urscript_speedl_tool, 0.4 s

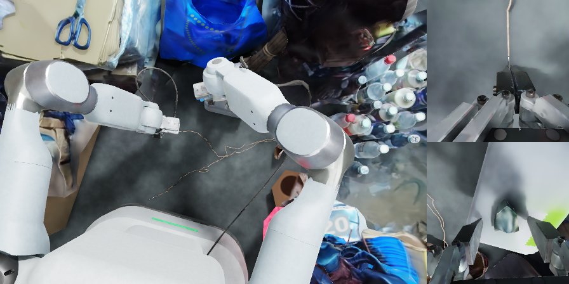R 72 1054 223, 18 98 3, -17 1 98, 54. L -201 1193 125, 0 100 -1, -12 -1 -99, 1. Camera 1203, 0 100 6, 100 0 0

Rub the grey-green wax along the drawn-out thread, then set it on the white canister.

speedl(in_tool([0.000, -0.001, -0.003, 0.02, 0.00, 0.00]), a=5) # right
rq_move(255) # right
speedl(in_tool([0.000, 0.000, 0.000, 0.00, 0.00, 0.00]), a=5) # left
rq_move(255) # left
